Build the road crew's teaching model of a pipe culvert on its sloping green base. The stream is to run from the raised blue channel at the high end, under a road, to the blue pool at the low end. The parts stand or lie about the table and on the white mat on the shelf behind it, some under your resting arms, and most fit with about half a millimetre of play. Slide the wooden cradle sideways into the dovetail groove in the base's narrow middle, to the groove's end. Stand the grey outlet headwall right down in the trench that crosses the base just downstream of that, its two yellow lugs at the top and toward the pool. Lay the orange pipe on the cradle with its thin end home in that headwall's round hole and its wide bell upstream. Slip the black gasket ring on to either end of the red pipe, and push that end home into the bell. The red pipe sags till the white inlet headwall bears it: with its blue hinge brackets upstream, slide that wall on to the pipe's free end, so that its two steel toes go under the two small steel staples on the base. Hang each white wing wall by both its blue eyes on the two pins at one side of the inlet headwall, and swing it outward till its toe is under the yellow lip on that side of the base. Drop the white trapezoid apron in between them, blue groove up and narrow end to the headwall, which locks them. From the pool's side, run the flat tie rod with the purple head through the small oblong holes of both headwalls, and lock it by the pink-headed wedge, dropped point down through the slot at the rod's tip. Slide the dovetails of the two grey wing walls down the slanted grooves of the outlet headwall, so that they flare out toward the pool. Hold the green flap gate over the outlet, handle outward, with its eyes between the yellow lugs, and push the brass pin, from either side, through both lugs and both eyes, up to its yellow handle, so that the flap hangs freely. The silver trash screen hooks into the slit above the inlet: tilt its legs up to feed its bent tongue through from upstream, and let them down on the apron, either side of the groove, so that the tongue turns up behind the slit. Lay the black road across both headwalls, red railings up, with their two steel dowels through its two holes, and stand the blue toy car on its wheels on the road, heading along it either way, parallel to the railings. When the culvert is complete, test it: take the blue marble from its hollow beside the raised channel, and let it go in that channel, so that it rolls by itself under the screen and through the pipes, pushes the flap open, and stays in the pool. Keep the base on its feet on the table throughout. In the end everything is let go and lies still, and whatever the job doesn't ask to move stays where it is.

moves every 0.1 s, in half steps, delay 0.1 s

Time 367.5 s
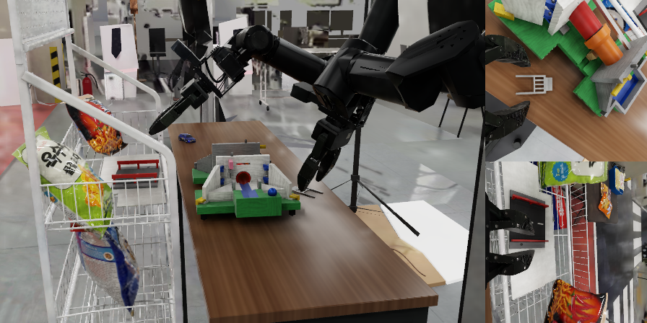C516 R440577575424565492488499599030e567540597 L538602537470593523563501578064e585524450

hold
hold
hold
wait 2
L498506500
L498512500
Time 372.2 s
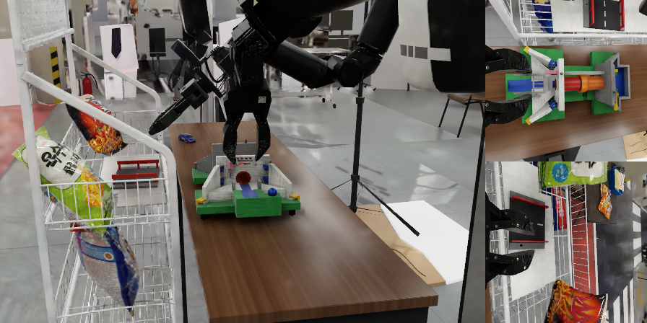C516 R440577575424565491488499599030e567540597 L501577506496596528599501511039e566481444

L502518504
L504518502
L504510502
L502506502
hold
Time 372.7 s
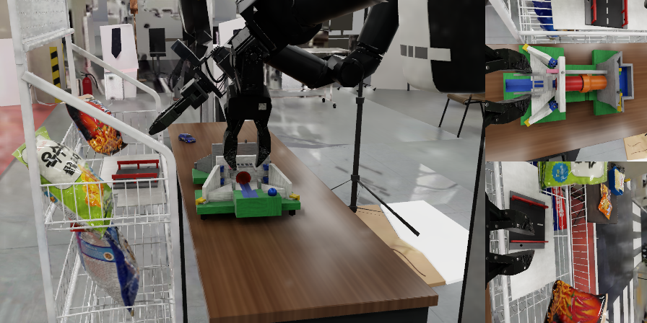C516 R440577575424565491488499599030e567540597 L501580506496596528599501511039e566483444

L502502504
L504502504
L504502504
L502502502
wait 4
L500502506
L500504510502500498490
L500504512
L498504512
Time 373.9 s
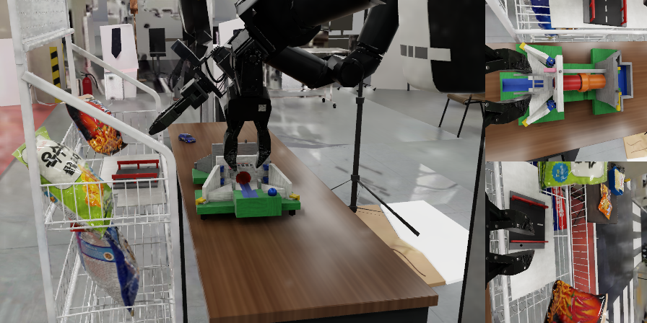C516 R440577575424565491488499599030e567540597 L501581508497596529599501510039e565484445

L498500510
hold
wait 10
L500502500
L500502502
L500500504
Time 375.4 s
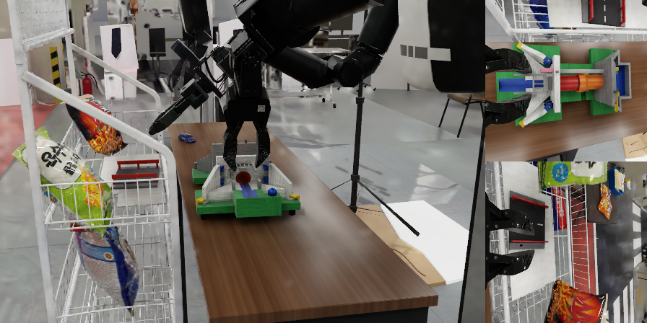C516 R440577575424565491488499599030e567540597 L501581509497596529599500510040e565484446

L502500506
L500502506
L500502506
L500502508504498500490
L500502508506500500490
